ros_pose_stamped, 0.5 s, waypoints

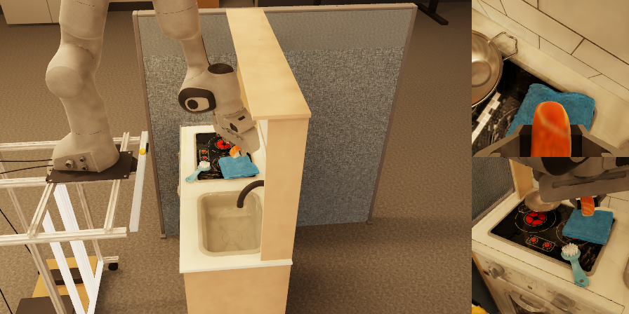R 447 -39 66, 19 -2 -98, 50 -86 11, 29. Camera 326 -1119 843, 8 80 -60, 99 -10 0
pose: {position: {x: 0.4472, y: -0.0394, z: 0.0661}, orientation: {x: 0.960, y: 0.264, z: 0.088, w: 0.034}}
gripper: {position: 0.0292}

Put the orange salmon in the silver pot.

pose: {position: {x: 0.4490, y: 0.0701, z: 0.0761}, orientation: {x: 0.951, y: 0.285, z: 0.116, w: 0.015}}
gripper: {position: 0.0266}
